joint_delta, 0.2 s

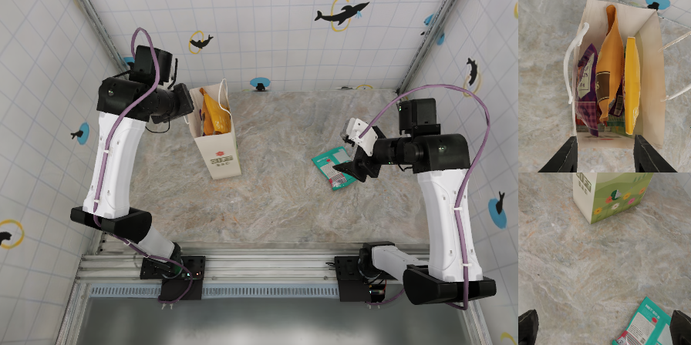R joints 4 64 88 -80 -39 -56, 212 -183 345, 39 65 -65, 91 -39 16, 78. L joints -18 91 124 -84 -6 -31, 339 223 384, 62 -8 -78, 21 -94 26, 34. Camera -174 0 943, 49 3 -87, 1 -100 -3

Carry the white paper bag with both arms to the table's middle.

R568524467664501745494 L623480463568733563504
